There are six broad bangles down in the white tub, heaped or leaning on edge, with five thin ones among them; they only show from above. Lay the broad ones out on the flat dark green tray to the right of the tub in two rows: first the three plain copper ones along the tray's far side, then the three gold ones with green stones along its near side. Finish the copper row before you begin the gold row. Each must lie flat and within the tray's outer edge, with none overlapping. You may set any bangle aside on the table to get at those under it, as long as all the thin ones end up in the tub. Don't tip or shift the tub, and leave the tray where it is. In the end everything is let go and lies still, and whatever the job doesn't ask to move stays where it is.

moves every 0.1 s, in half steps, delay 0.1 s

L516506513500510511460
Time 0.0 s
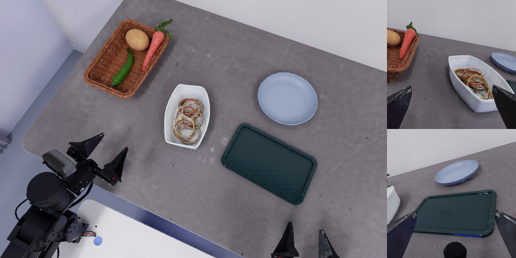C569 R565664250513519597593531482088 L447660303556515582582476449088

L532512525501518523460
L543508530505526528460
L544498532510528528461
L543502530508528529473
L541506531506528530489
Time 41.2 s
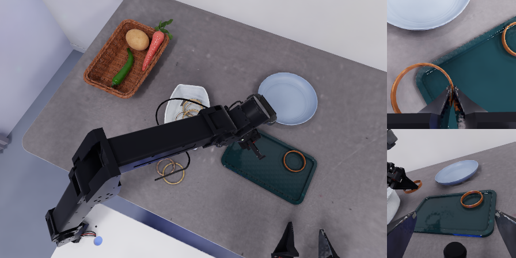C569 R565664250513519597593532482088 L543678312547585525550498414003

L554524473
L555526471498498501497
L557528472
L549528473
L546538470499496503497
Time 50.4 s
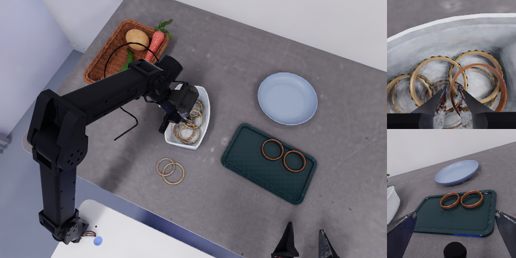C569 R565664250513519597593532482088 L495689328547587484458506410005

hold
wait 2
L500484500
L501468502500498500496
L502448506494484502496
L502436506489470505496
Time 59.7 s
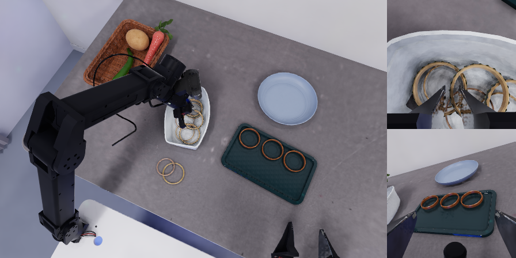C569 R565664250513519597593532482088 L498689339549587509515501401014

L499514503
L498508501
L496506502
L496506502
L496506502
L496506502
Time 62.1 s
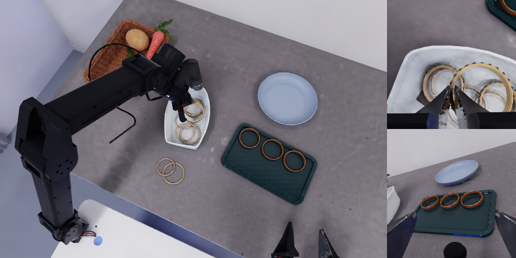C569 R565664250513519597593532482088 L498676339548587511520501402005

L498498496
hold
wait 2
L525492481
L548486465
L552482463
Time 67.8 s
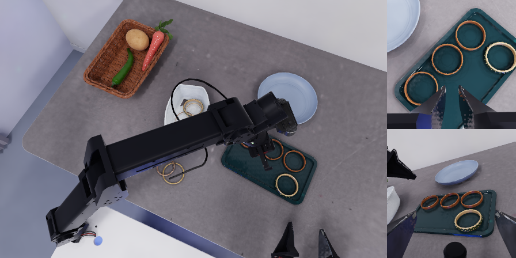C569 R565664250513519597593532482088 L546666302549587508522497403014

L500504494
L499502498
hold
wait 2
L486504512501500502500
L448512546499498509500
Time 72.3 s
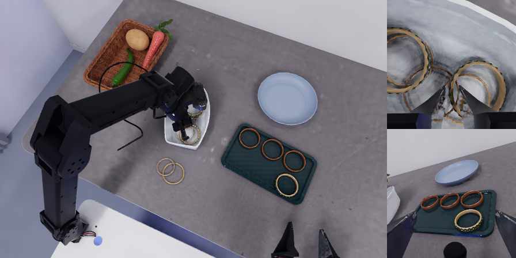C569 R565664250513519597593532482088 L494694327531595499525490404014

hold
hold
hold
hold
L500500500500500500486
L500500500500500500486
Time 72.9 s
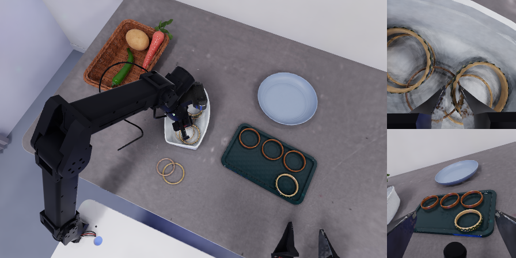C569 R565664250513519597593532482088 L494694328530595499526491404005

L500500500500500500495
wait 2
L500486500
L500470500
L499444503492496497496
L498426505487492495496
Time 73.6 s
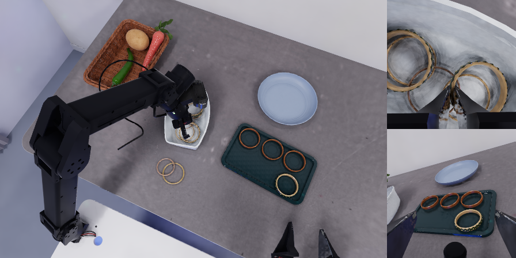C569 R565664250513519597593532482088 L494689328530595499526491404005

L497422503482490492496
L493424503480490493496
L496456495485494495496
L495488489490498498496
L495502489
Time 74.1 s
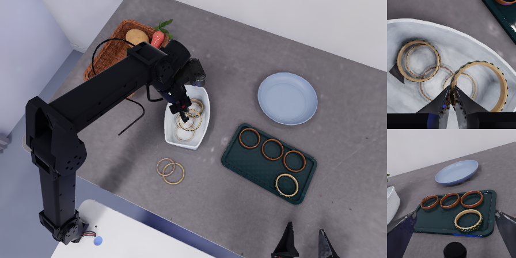C569 R565664250513519597593532482088 L493676331535594493532481407005

L500500494
L502496495
L502496495
L501496497
hold
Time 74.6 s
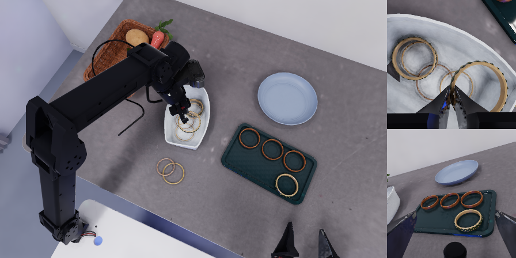C569 R565664250513519597593532482088 L493676330535593491532480407005

hold
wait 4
L526492485
L550486470
L552488469
L550498470501500502496
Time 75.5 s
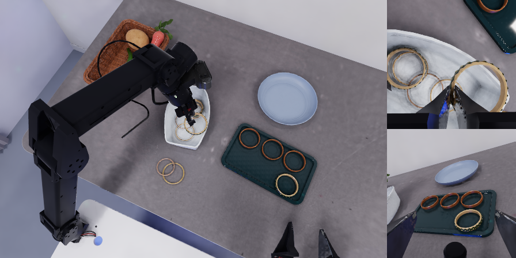C569 R565664250513519597593532482088 L502673325537593491529479407005

L551504472
L552504474
L557508472503500501496
L560514473
L554518478503498501496
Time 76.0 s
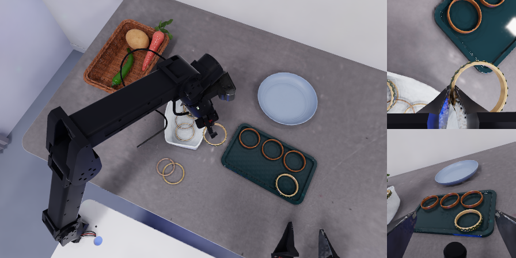C569 R565664250513519597593532482088 L515673317537593490529479407005

L555522475504500498496
L558524473
L554524479
L557524476
L559526475
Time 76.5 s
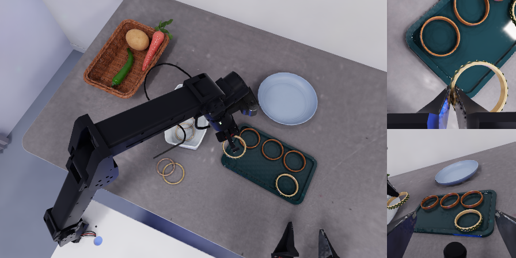C569 R565664250513519597593532482088 L528677309538592490528478406005

L554526478504498500496
L555528475
L559528475504500500496
L554528479
L549538477504500500496
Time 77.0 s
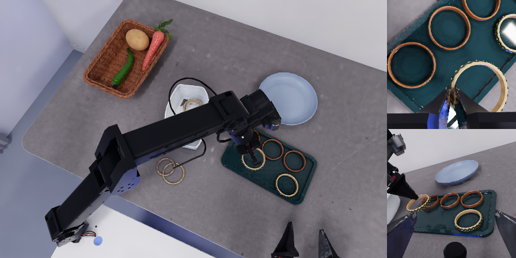C569 R565664250513519597593532482088 L543683301539592490527479406005

L547546478
L533534491
L516536498
L509540505
L504542509
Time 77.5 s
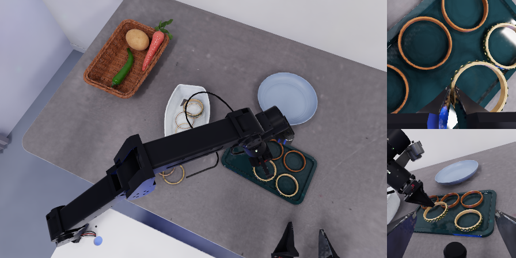C569 R565664250513519597593532482088 L549690297539592490526479406005

L503534507
L504520509504498500514
L502512510504498500510
L499510509504498500506
L499510509
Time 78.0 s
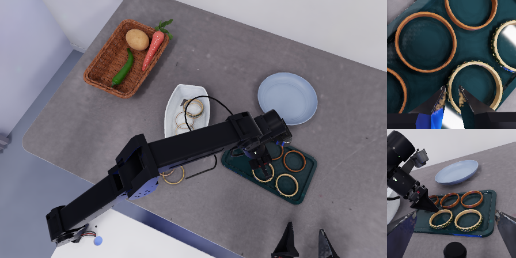C569 R565664250513519597593532482088 L549694297539592490526479406015

L499508509
L501504508
L497482508
L493460505
L475440517
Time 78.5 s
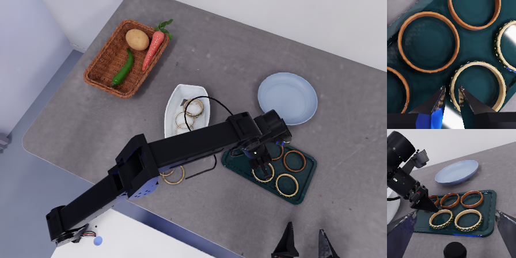C569 R565664250513519597593532482088 L549691298539592492527480406015

L455432532502500504500
L441434544
L436440544500504506500
L438438539500504506500
L439438534500506504500
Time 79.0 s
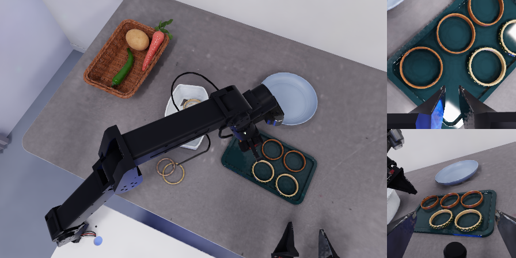C569 R565664250513519597593532482088 L537675308537593494529483406015

L459462517
L484486502
L497502493
L501504491
L501504493
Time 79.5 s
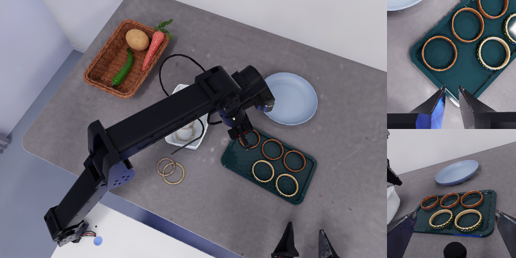C569 R565664250513519597593532482088 L532669312536593494528483405015

L500504494
L500504496
hold
hold
hold
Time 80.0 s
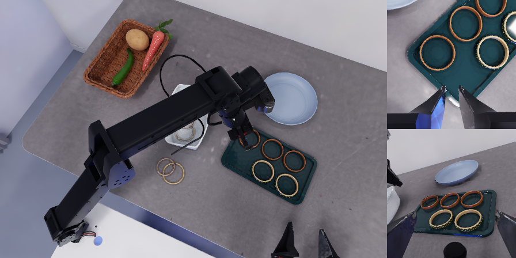C569 R565664250513519597593532482088 L532670311536593493527483405015

hold
L482504518503500501500
L436514564504500505500
L380522613507500506500
L339526639509500505500
L343524616507502506500
L393514566505506502500
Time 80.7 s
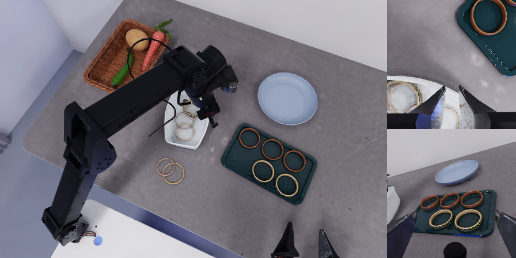C569 R565664250513519597593532482088 L503677333530595495530486406015

L459504521504508500500
L496496502504506498500
L504494498
L502494499
L501496502
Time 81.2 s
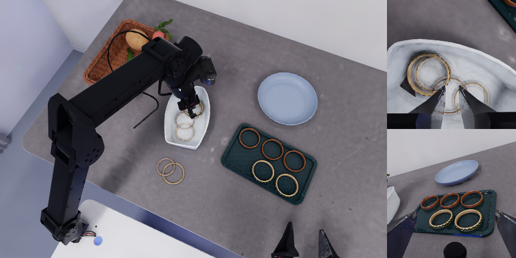C569 R565664250513519597593532482088 L498677336529595496526488404015

L501496502
hold
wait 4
L504526498
L506550500
L509548501
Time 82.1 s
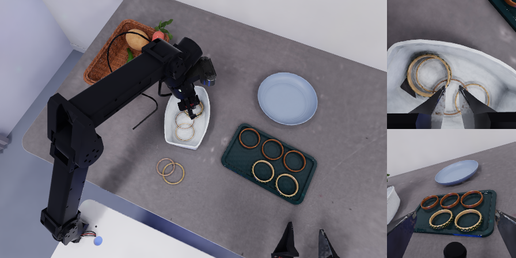C569 R565664250513519597593532482088 L499681336530595496526488404015

L510540502
L509534501
L506536500
L504530500
L503520501
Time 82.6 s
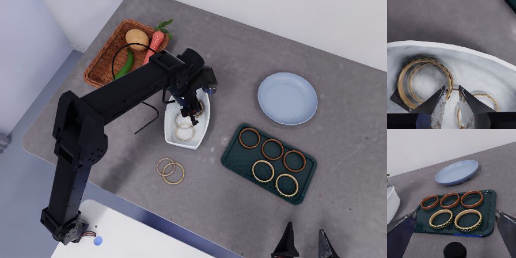C569 R565664250513519597593532482088 L500689336530595496526488404015

L503516501
L502518499
L502522499
L504520498
L504520498
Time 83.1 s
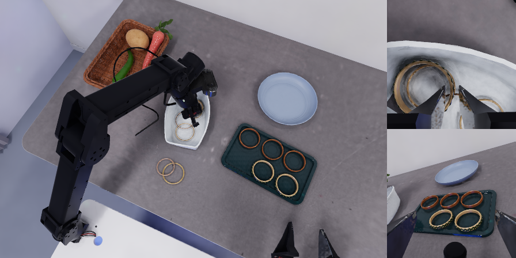C569 R565664250513519597593532482088 L501692336530595496526488404015

L502514499
L500510500
L500506500
L500506500
L499506498
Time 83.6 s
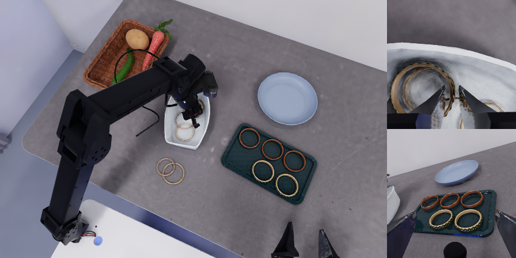C569 R565664250513519597593532482088 L501694336530595496526488404015

hold
hold
hold
hold
L498500501498500501485
L498500501498500501485
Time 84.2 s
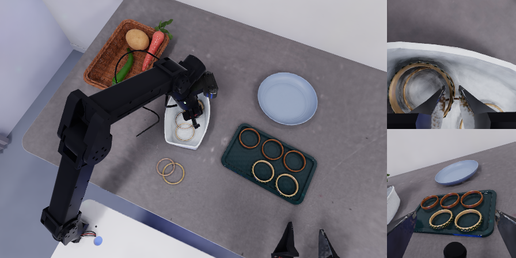C569 R565664250513519597593532482088 L501694335530595496526488404005

L498500501498500501495
hold
hold
L500484500
L500468500
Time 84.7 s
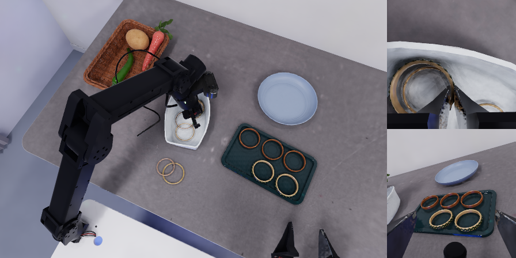C569 R565664250513519597593532482088 L501694335529596495526487404005

L498444494508498499496
L496424491517496499496
L499416492522494500496
L499422492522492502496
L497458497512494502496
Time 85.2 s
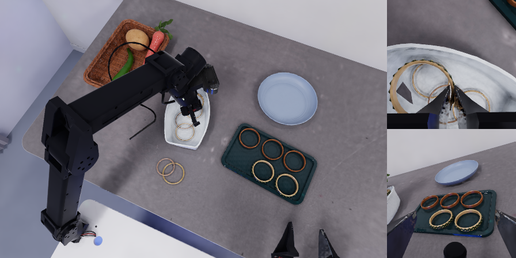C569 R565664250513519597593532482088 L500678333529595507529498404005

L496484502505496502496
hold
hold
hold
hold
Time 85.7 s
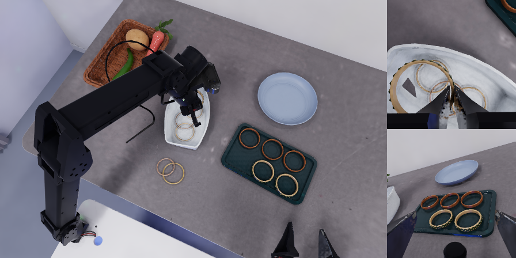C569 R565664250513519597593532482088 L500676333529595509530500405005

L519492479
L539486458502502499496
L543484454
L543484452
L543486452
L543484454
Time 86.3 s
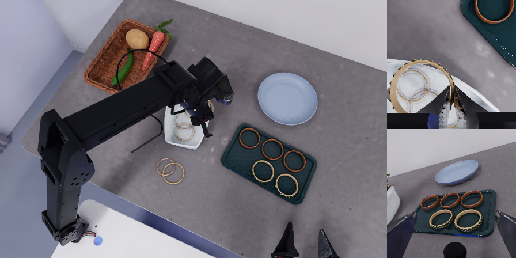C569 R565664250513519597593532482088 L509674323528595509529501404005

L548490449501500497496
L548498449
L544504455
L546514455503500497496
L548522454
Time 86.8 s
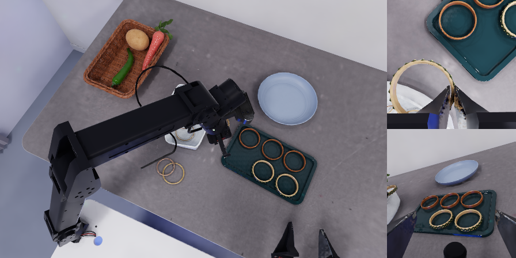C569 R565664250513519597593532482088 L520674310529595509528501404005

L545524457
L543530458
L544534460
L541536463503500497496
L539540464
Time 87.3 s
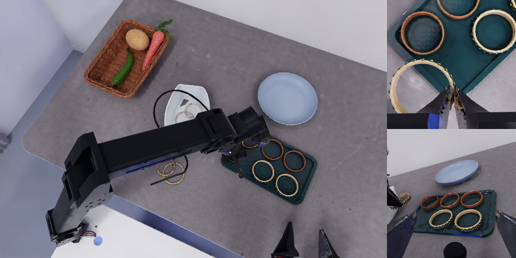C569 R565664250513519597593532482088 L530682298530595509527500404005

L539546469
L528534479
L518534490
L513536499
L507536501
